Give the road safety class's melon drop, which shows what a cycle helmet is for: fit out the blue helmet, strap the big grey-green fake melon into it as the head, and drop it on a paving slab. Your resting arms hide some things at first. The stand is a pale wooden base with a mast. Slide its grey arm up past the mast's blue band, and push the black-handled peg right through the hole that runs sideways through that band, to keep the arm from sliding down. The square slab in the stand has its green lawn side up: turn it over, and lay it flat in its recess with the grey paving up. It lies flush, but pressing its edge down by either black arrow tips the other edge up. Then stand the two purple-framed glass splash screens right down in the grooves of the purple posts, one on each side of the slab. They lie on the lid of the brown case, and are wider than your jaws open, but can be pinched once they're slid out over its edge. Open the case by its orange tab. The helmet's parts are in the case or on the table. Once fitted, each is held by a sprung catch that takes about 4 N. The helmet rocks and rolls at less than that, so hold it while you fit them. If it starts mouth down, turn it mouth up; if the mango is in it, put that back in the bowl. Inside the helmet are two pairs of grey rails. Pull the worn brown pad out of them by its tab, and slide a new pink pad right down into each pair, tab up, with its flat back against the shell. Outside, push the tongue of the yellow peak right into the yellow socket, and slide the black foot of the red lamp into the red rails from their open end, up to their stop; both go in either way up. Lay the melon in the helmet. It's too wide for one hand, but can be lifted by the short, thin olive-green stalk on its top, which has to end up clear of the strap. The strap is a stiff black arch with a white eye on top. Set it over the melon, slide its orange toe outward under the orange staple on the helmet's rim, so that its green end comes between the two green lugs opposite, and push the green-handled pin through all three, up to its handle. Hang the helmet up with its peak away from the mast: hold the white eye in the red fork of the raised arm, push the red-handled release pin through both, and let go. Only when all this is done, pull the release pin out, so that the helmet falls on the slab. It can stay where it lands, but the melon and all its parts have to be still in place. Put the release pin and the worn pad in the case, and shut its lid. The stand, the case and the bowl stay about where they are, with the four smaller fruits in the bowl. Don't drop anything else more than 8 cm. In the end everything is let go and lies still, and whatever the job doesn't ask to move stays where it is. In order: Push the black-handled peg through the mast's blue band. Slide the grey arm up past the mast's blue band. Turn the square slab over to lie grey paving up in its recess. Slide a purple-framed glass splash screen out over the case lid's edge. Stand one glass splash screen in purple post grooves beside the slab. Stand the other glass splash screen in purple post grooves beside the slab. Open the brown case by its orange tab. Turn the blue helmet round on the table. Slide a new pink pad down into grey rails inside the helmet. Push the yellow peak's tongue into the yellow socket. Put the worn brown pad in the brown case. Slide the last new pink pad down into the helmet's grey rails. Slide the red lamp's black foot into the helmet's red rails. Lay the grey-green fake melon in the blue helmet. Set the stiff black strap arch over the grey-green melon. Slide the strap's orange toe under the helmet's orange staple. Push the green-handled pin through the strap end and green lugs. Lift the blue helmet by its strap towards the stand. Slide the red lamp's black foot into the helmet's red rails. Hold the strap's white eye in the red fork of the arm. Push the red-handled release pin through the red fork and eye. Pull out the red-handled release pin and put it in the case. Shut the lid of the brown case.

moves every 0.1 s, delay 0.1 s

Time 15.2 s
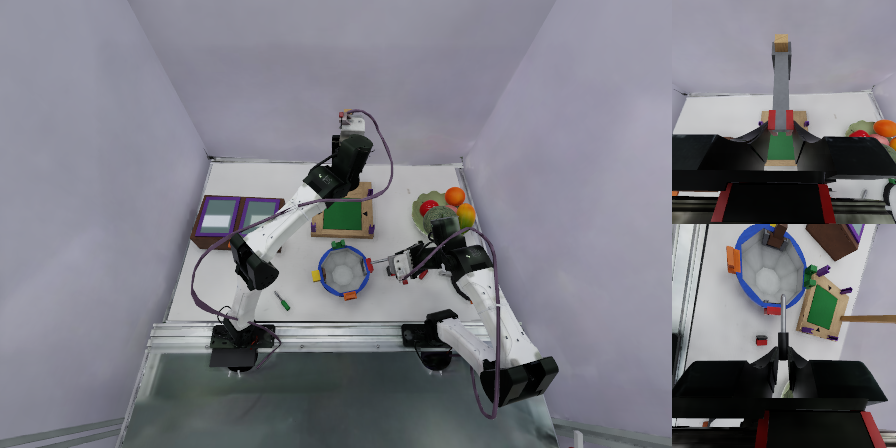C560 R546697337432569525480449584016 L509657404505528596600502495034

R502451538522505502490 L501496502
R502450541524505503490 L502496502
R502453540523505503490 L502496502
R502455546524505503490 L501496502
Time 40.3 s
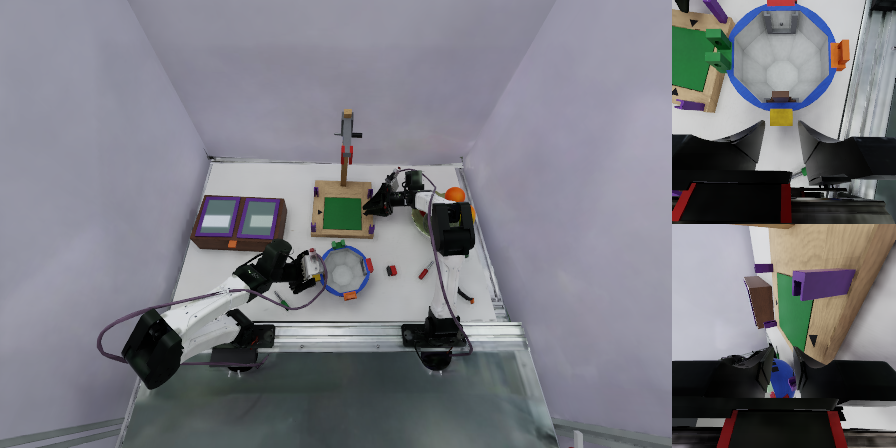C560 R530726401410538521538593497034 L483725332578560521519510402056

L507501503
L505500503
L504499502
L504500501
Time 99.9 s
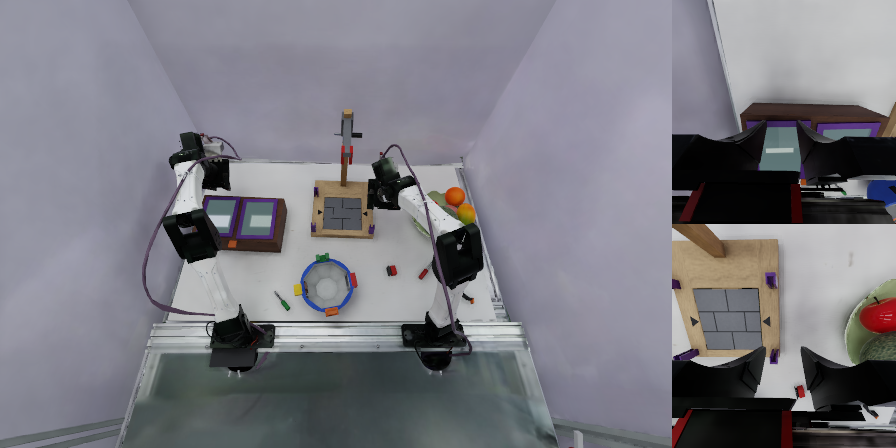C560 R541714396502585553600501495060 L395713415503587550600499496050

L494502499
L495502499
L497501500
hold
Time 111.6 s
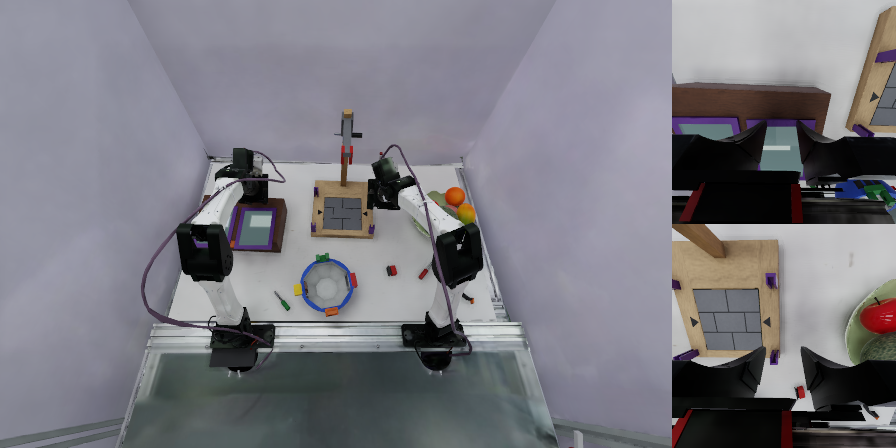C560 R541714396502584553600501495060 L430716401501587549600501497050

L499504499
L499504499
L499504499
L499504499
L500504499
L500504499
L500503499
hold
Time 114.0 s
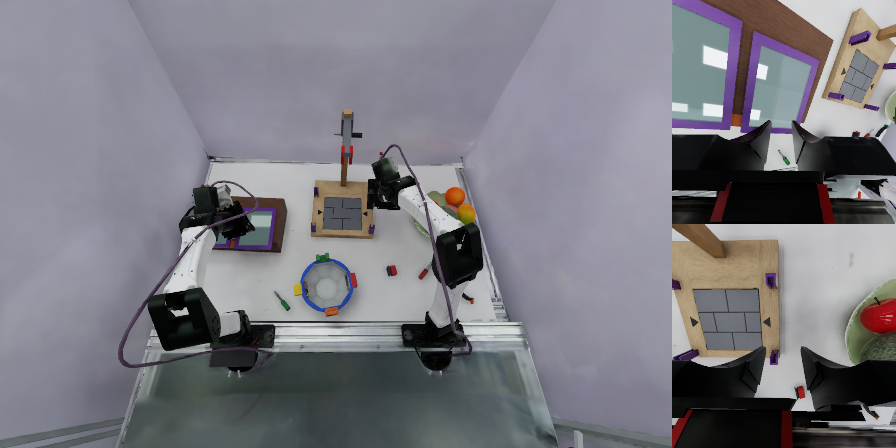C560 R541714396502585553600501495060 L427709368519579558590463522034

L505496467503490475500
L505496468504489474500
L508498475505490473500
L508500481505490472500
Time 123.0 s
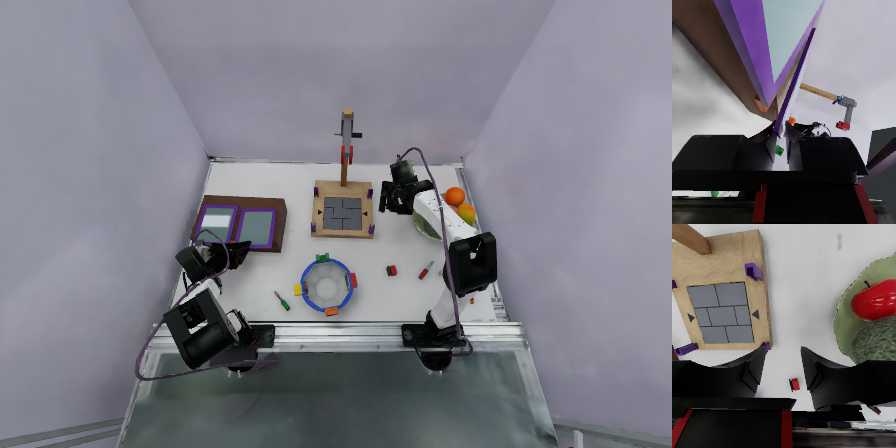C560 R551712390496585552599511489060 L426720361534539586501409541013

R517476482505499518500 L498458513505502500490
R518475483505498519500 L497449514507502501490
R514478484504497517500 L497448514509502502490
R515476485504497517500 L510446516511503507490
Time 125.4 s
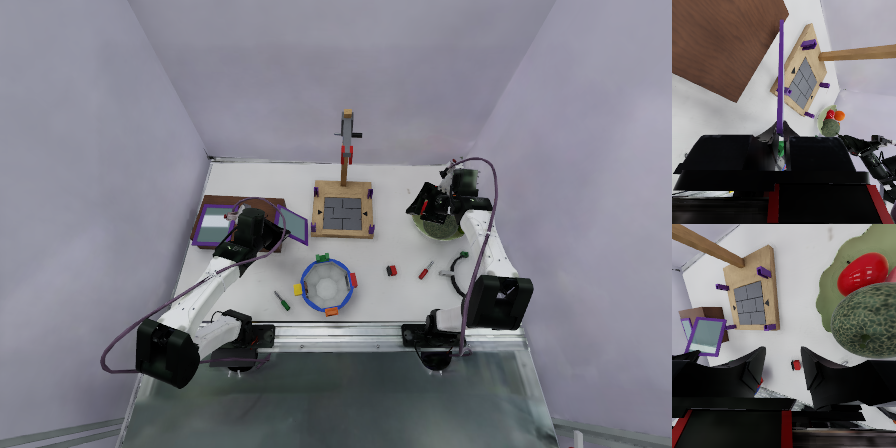C560 R567697378468575559588547488060 L461705365524564573557430543006

L534447530523505502495
L547458529520507508495
L553469526517507510495
L551476527515506511495
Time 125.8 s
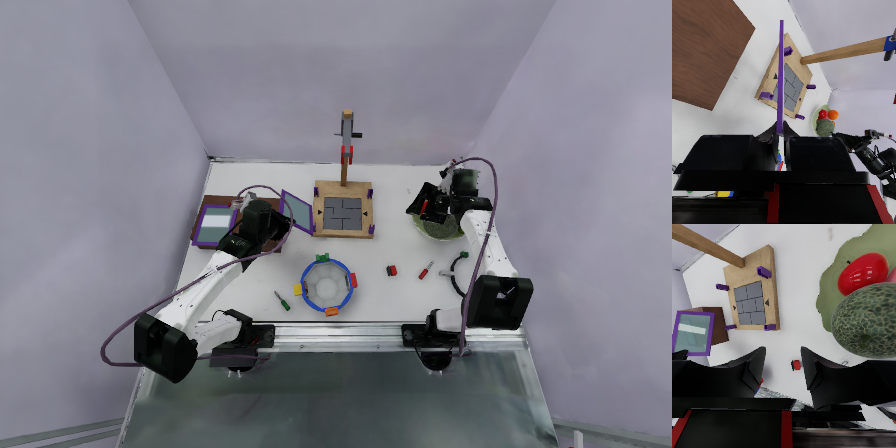C560 R567697378468575559588547488060 L468697369524557579564430532006

L547477527515504512495
L545476527515503511495
L547477526515503511495
L548480523513503512495
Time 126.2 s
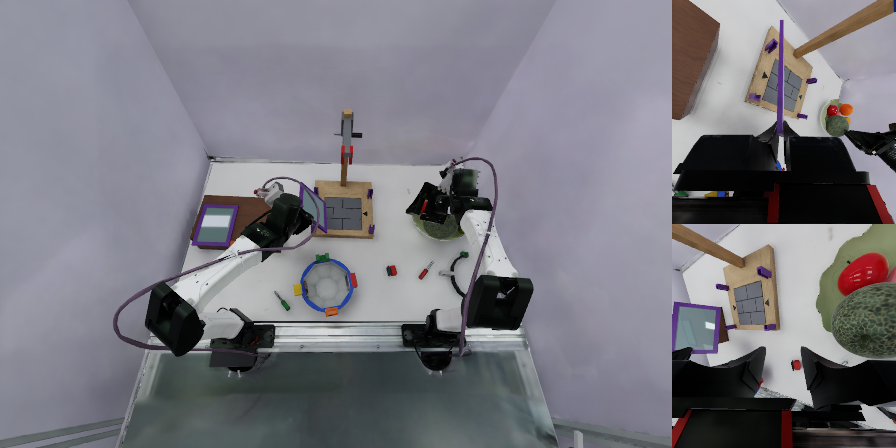C560 R567697378468575559588547488060 L483695374520556580578441522006

L546483522512503512495
L548484521511503513495
L548486520511504513495
L545487519510503513495
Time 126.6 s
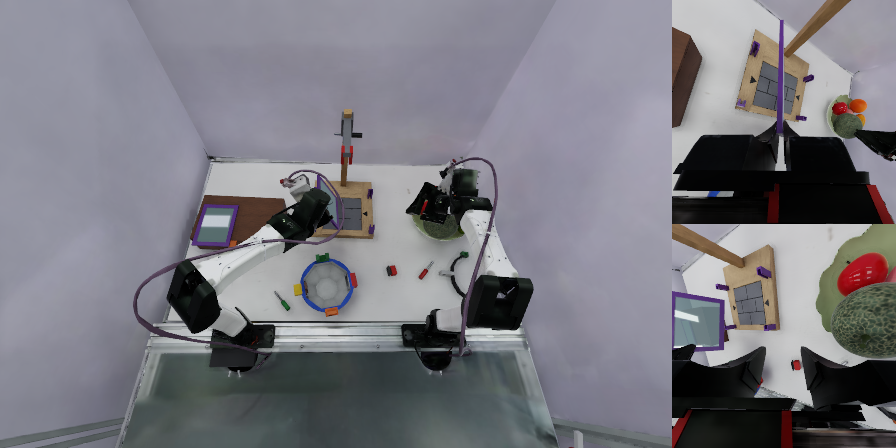C560 R567697378468575559588547488060 L495694377516556581587453515006

L547488518510504513495
L547489517510503514495
L546489516509503513495
L548491516509503514495
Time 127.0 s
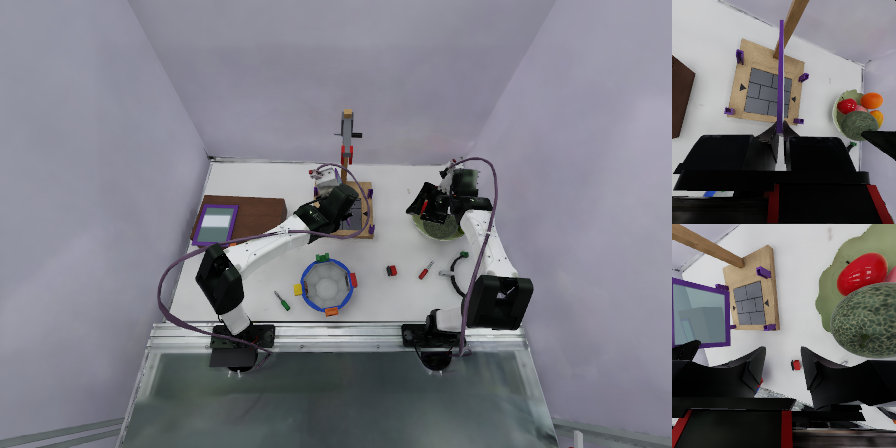C560 R567697378469575559588546488060 L508693381512555583594468507006

L547492515508504515495
L544493514508503514495
L542495512508503514495
L537496510507503513495
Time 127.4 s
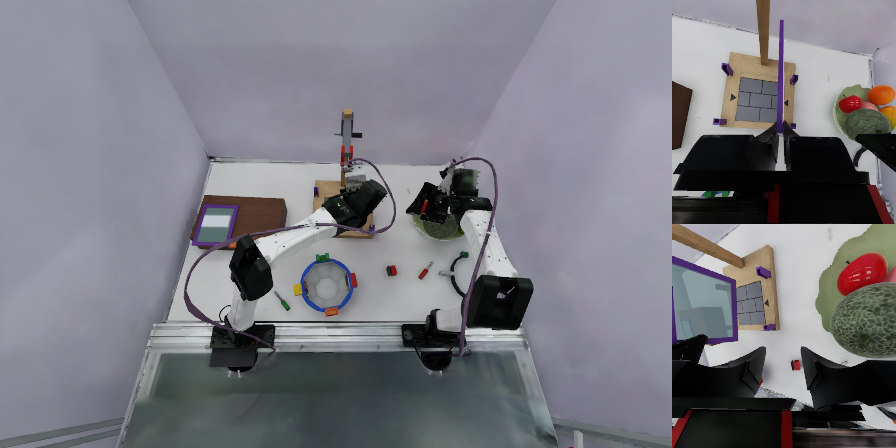C560 R567697378469575559588546488060 L521692385509553584599483500006

L533496509507502512495
L528497508506502510495
L523498507506501508495
L516498505505500505495
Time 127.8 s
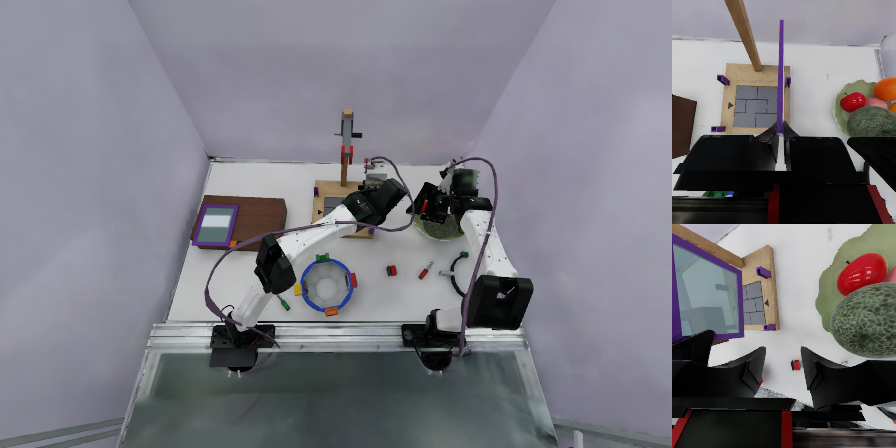C560 R567697378469575559588546488060 L530692387506552585600496496006

L514500504505499503495
L513502503505499501495
L516502504505499500495
L516502503505500499495
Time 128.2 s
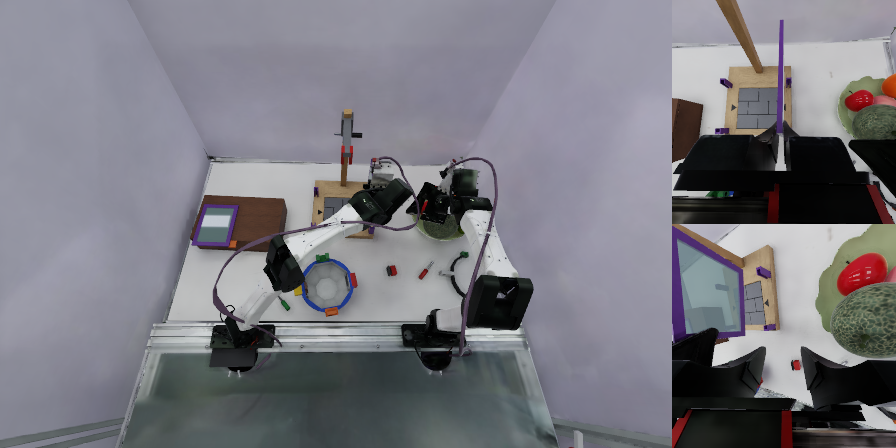C560 R567697378469575559588546488060 L531693388503552585600502495006

L515503503506500498495
L513505502505499497495
L512506503506499497495
L512501503506499495495
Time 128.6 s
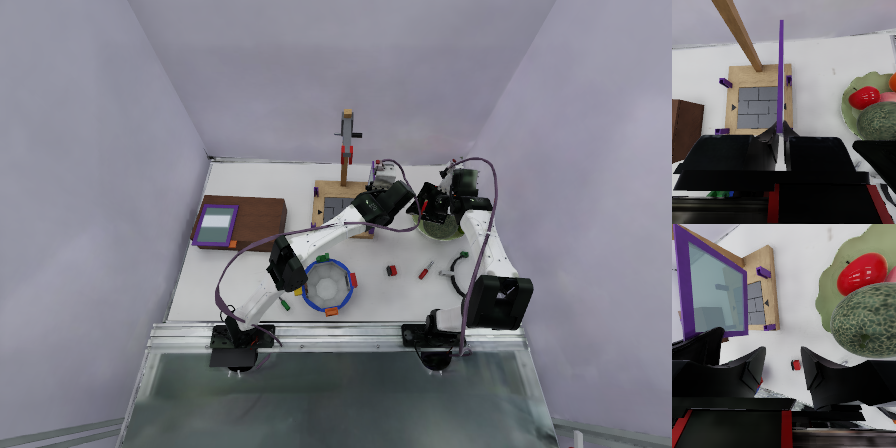C560 R567697378469575559588546488060 L532695388502552585600506494006

L513500503506499495495
L513494503506499494495
L514490504507499493495
L514490504507499492495
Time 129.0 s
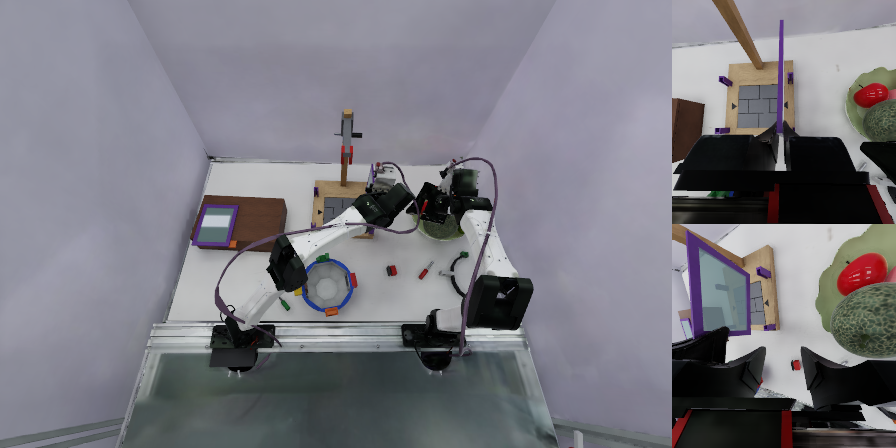C560 R567697378469575559588546488060 L532698387501553585599508494006

L514490504507499493495
L513491504507499493495
L510491503506499494495
L507493504504499495495
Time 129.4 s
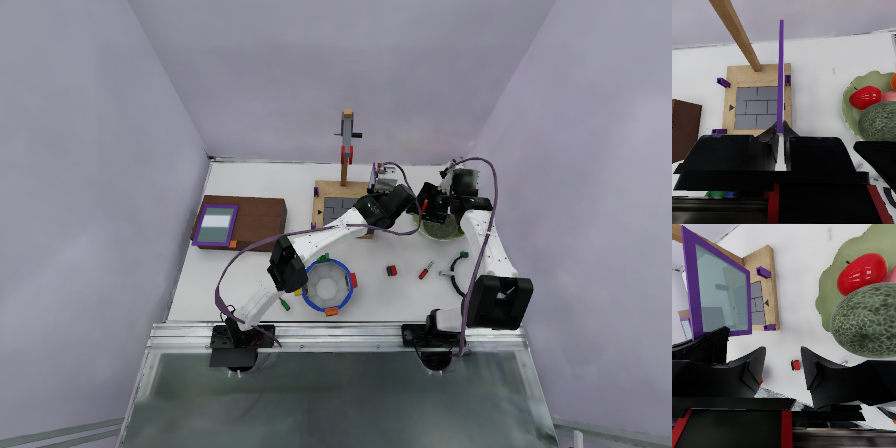C560 R567697378469575559588546488060 L534698387502551586600506494006

L504492504503499495495
L502490504503499496495
L501492503502499497495
L500494501
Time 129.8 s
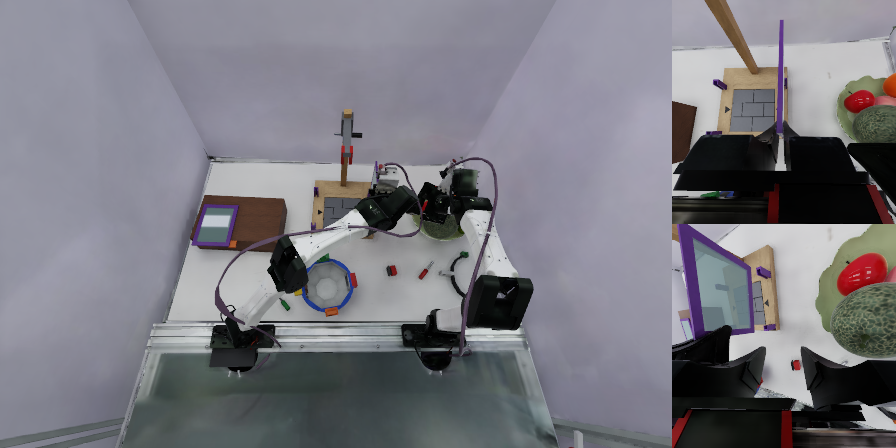C560 R567697378469575559588546488060 L536697388503548588600503495006

L499496500
L499497500
L499497500
L499497500
L499497500
L499497500
L499497500
L499498500
hold
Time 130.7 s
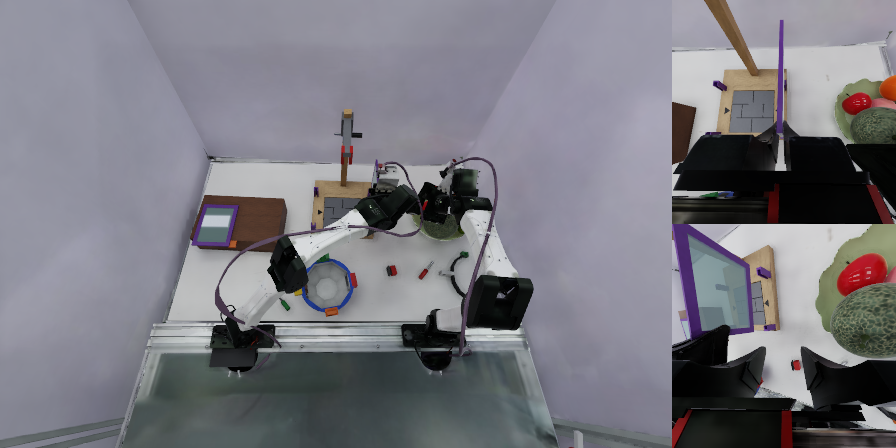C560 R567697378469575559588546488060 L536696388503547588600502495006

hold
hold
hold
hold
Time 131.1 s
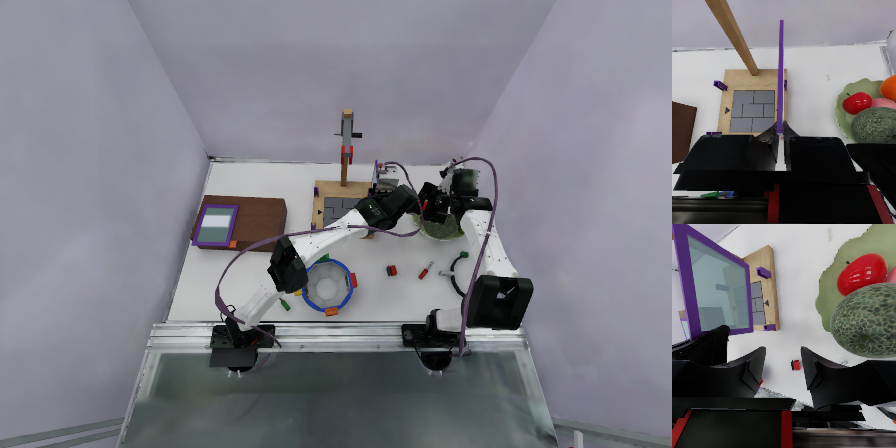C560 R567697378469575559588546488060 L536696388503547588600503495006

L501504500498500498495
L503508500497500497495
L504510500497500497495
L505511500497500497495
L506512499498501498495
L506514499498501498495
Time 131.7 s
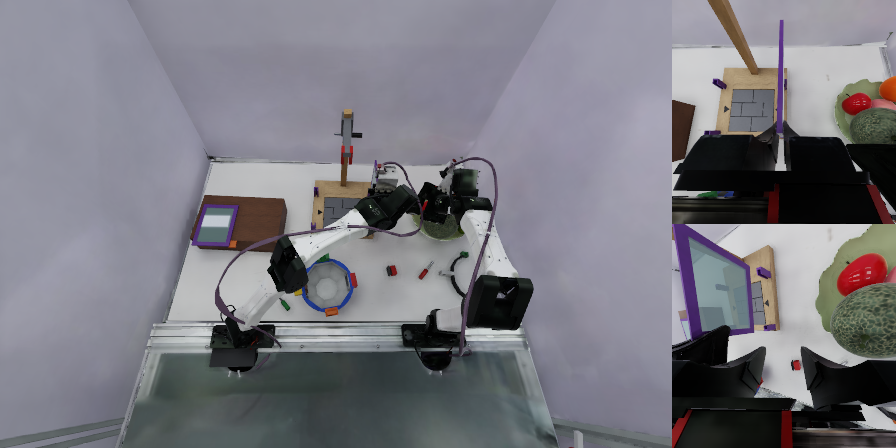C560 R567697378469575559588546488060 L536696388503548588600501496006

L506516499498502499495
L505518499498502499495
L505519500498502499495
L505516499
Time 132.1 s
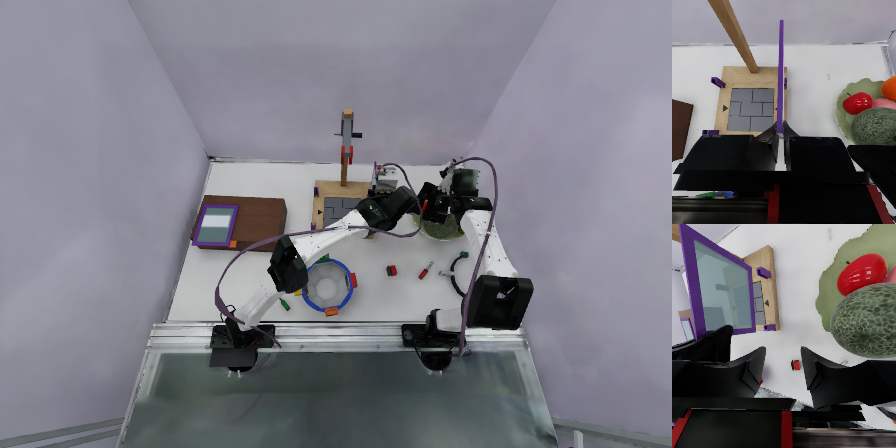C560 R567697378469575559588546488060 L536699388502548587600501497006

L506511500499502498495
L506510500499502497495
L505510500499502498495
L505512499
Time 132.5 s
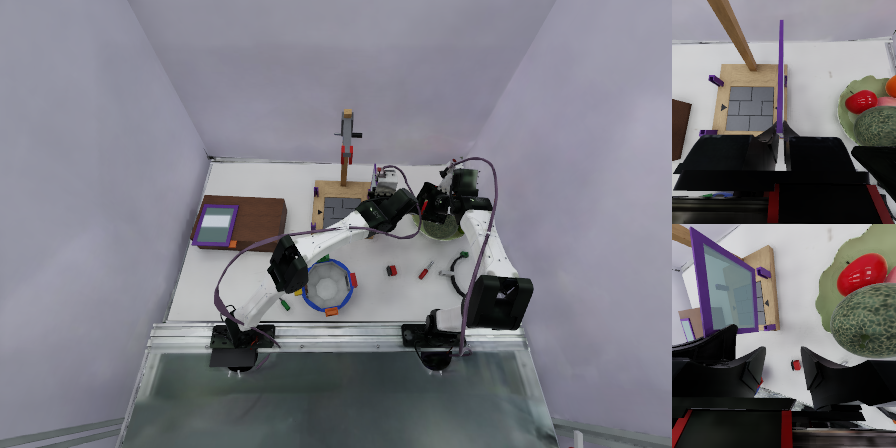C560 R567697378469575559588546488060 L536701388502549587600502496006

L505512499
L504512499
L504513499
L504513499
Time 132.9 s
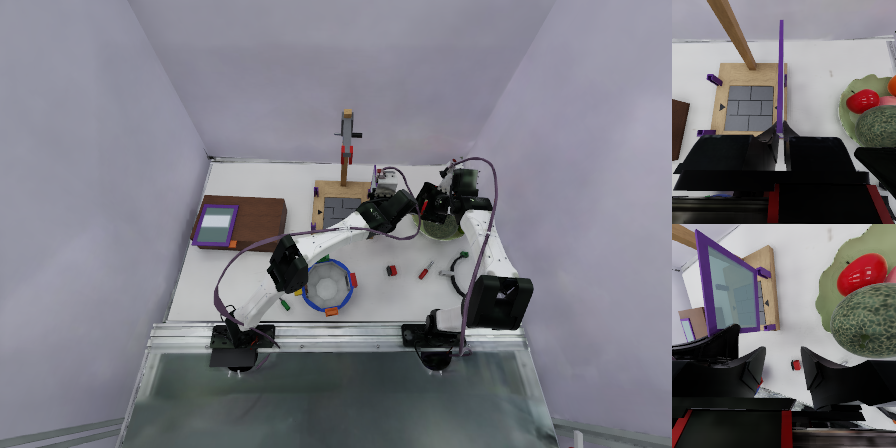C560 R567697378469575559588546488060 L536702388502549587600502496006

L504512499
L504512499
L503510499
L504508499
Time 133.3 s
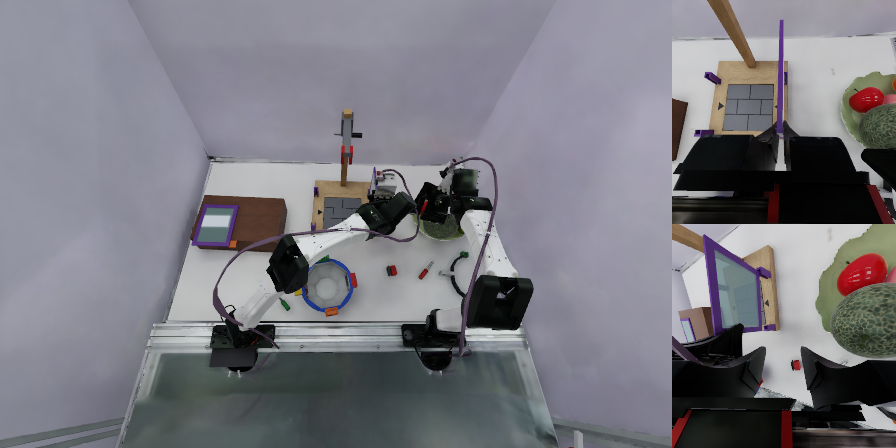C560 R567697378469575559588546488060 L536705388502549587600502496006

L504506499
L503506499
L503506499
L503506499
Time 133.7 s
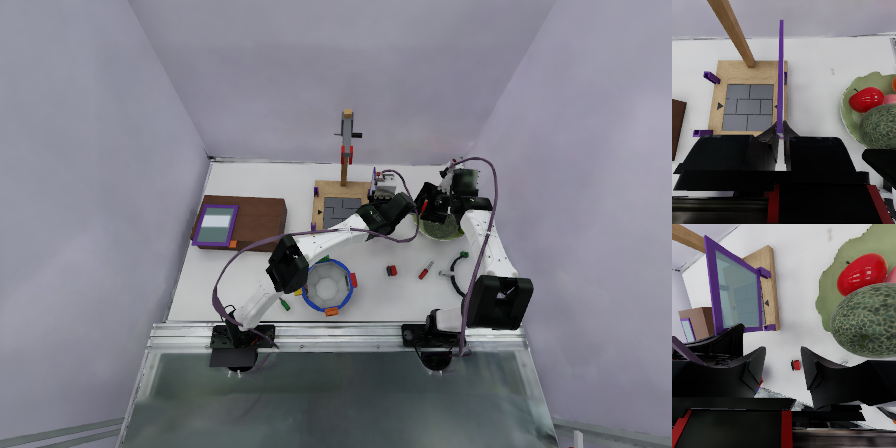C560 R567697378469575559588546488060 L536705388503549587600501496006

L503505499
L503503500
L502502500
L502501500
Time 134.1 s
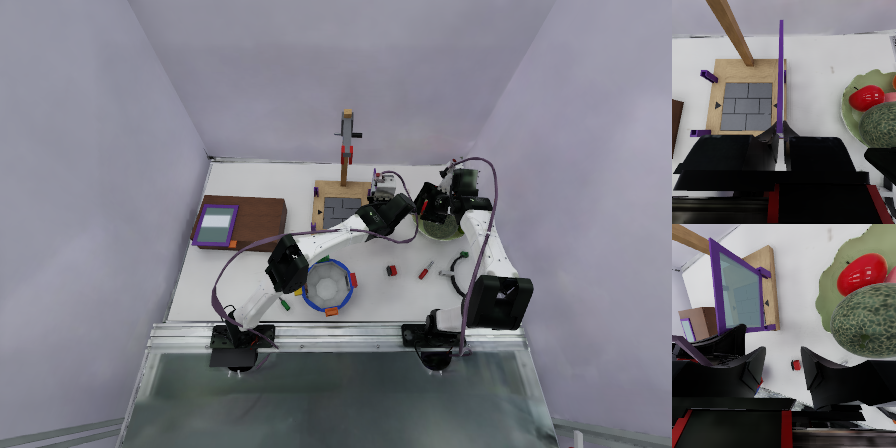C560 R567697378469575559588546488060 L536706388503549587600501496006

L502501500
L502500500
L502500500
L502500500
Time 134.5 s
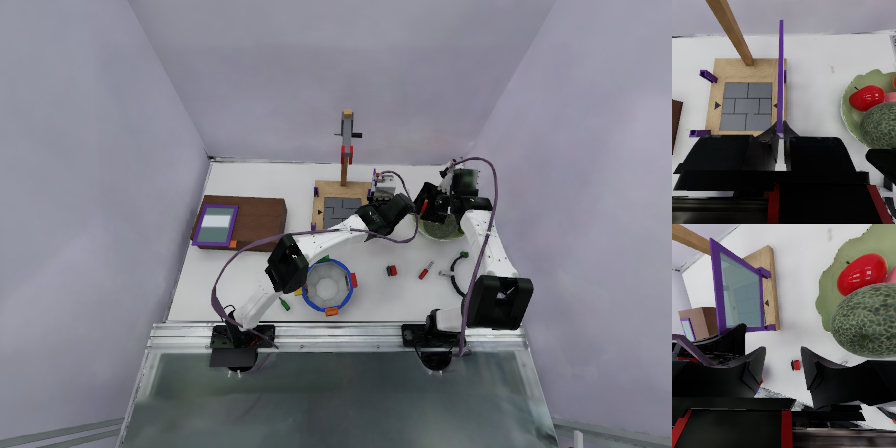C560 R567697378469575559588546488060 L536707388504550587600501495006

L502500499
L502499499
L502500500
hold
L502499502503499499495
L503498504507499498495
L502501503508499498495
L502501501510498498495
L502499500510498498495
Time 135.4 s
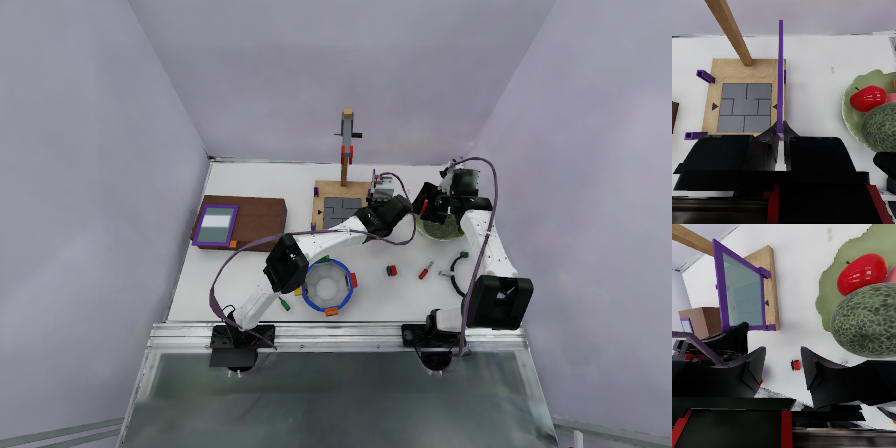C560 R567697378469575559588546488060 L536709388505548588600500495006

L502498499511497498495
L502499499509497499495
L502499499507497500495
L501499498506498500495
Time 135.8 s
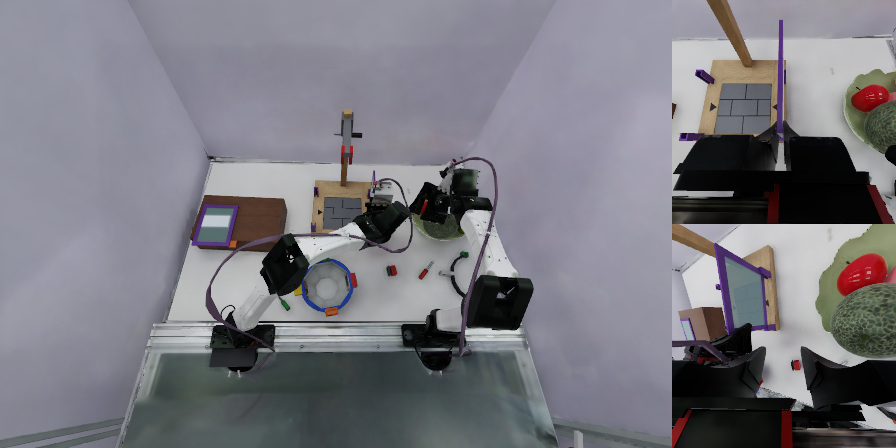C560 R567697378469575559588546488060 L536711387505543590600500495006

L500501497505498500495
L500500498505498500495
L501499498504498501495
L501498499503498501495
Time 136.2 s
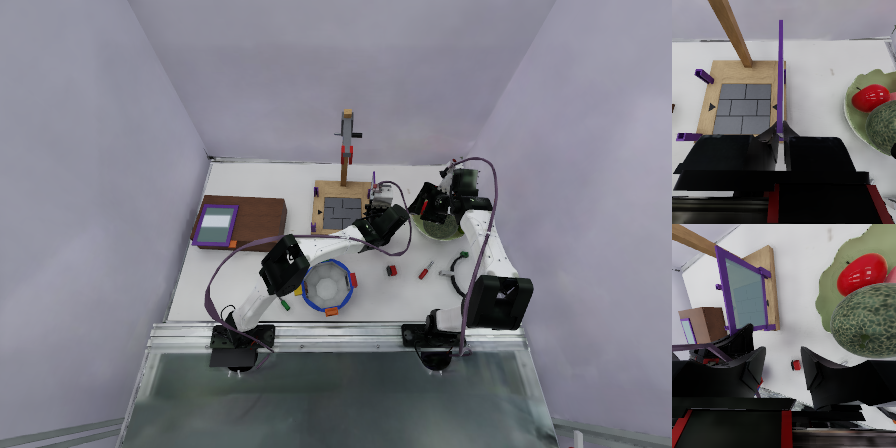C560 R567697378469575559588546488060 L536712387505541591600499495006

L500497499503498501495
L500497499503498501495
L500497499503498501495
L500497499503498501495
L500497499502498500495
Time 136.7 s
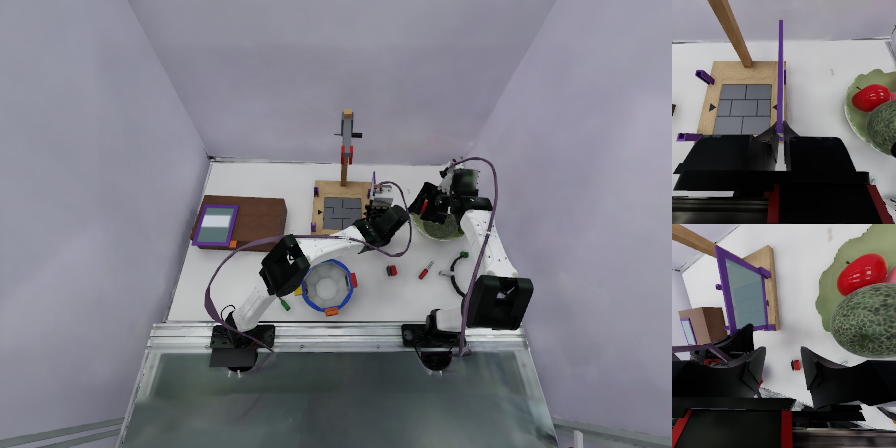C560 R567697378469575559588546488060 L536712387505540592600500495006

hold
hold
hold
hold
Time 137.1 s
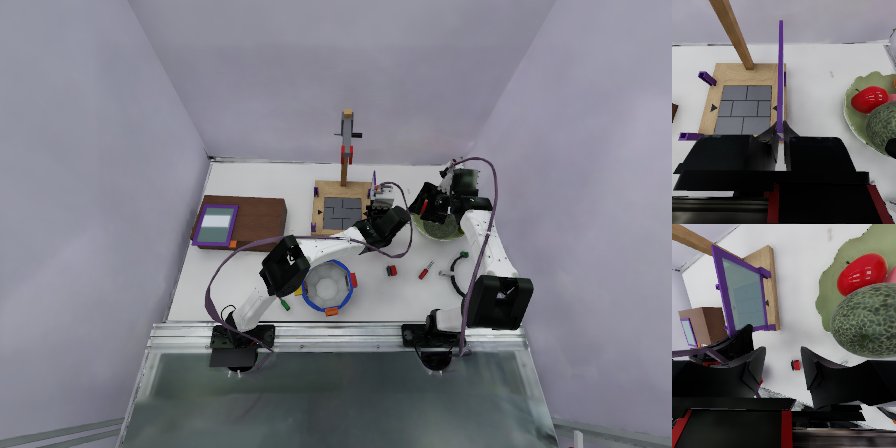C560 R567697378469575559588546488060 L536711387504538592600500495006

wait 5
L501505501500499499495
L502509501501500499495
L503514500
L503518500
L503519500
L503520500
L503523500
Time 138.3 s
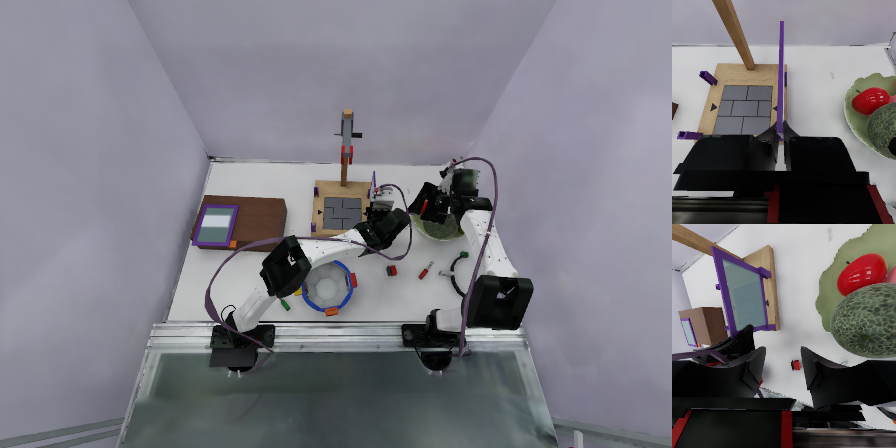C560 R567697378469575559588546488060 L536712386503536593600500497006

L503524500
L502526501497502500495
L502527500497502501495
L502528500496502501495
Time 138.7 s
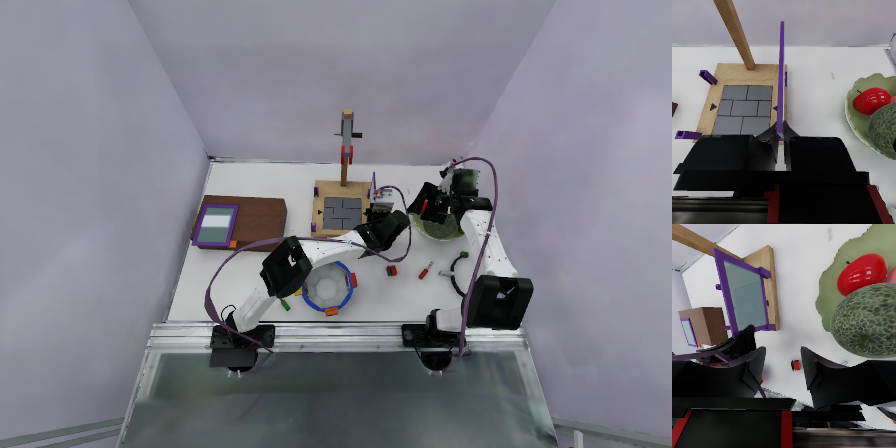C560 R567697378469575559588546488060 L536713386503535594600500497006

L502527500496502501495
L502527501496502501495
L502527501496502501495
L502527500496502501495
L502527500496502501495
L502527501496502501495
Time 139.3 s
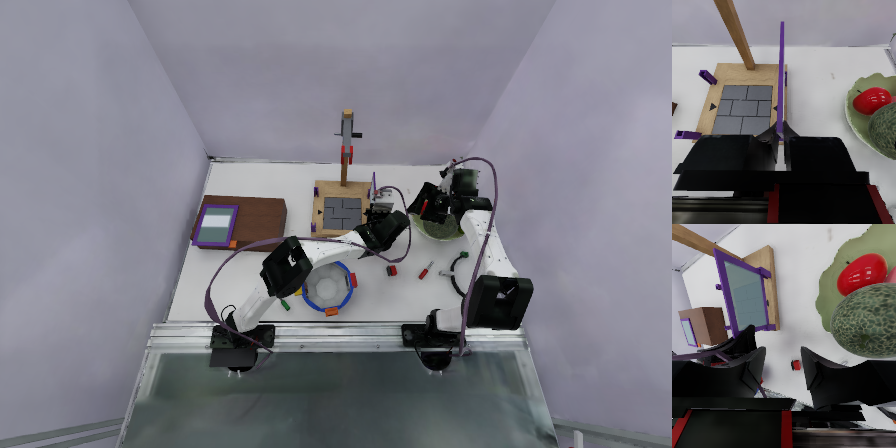C560 R567697378469575559588546488060 L536713386503535594600500497006

L502525500496502501495
L502522500496502501495
L503516499497502501495
L502508499498502500495
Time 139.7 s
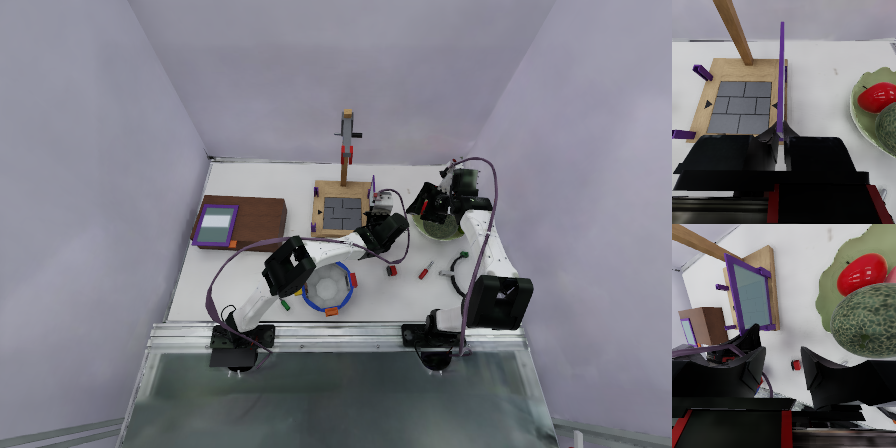C560 R567697378469575559588546488060 L536718386503536593600501497006

L501505499
L501502499
hold
hold
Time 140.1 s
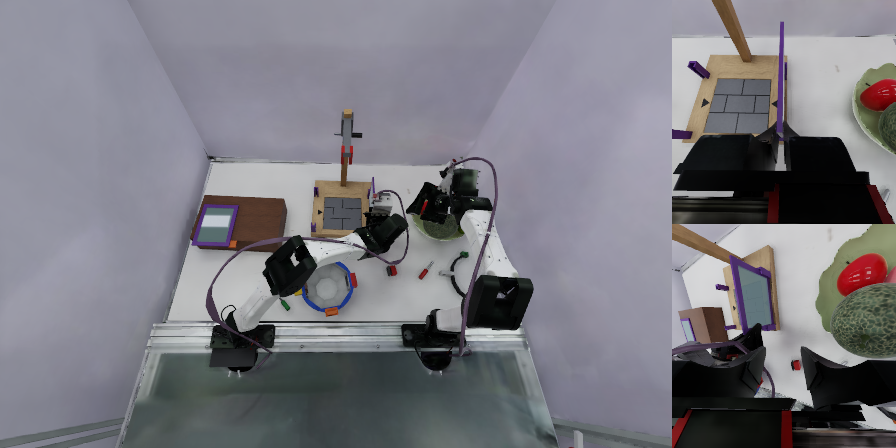C560 R567697378469575559588546488060 L536720386503537593600500497006

L500499500499501501521
L500500499499501501521
L500500500499500501519
L496500499500499503500
L494500500500499504500
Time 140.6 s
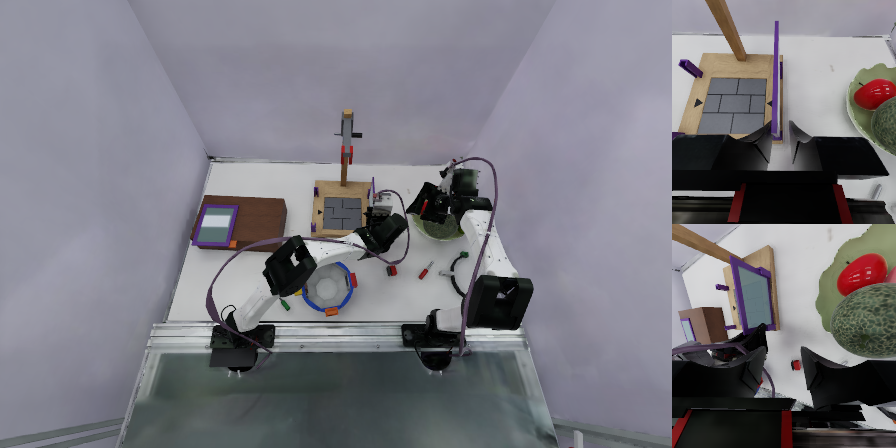C560 R567697378469575559588546488060 L538720386506538592600497495026

L494500500500499504500
L493493488500499504500
L491485476500499505500
L480480468499500508508
L471473463498502510508
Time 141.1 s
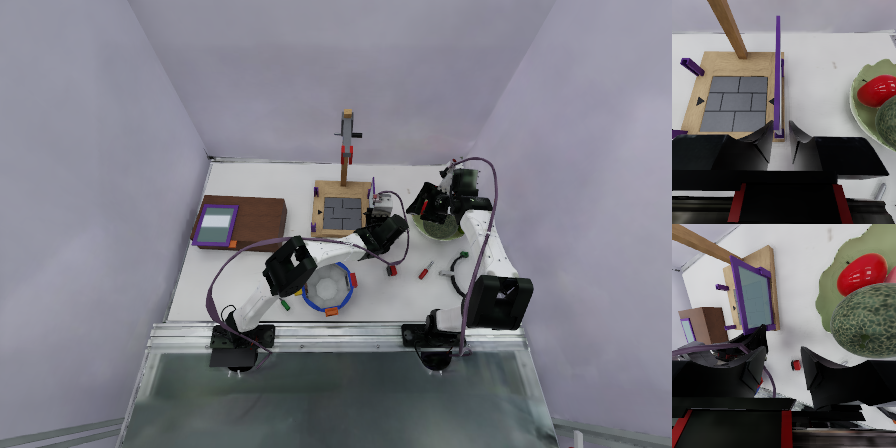C560 R567697378469575559588546488060 L537721384505539592600500494026

L469468469499501508506
L463467475500501509500
L458474477499502511500
L453482474498503516500
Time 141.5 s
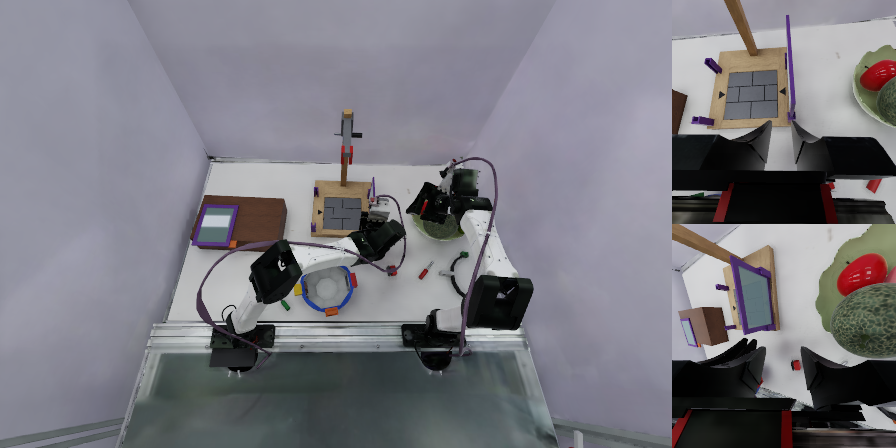C560 R567697378469575559588546488060 L528713375505542591599507491033

L464486479498503514500
L466484480498504514500
L463485478498505514500
L455487473497505517500
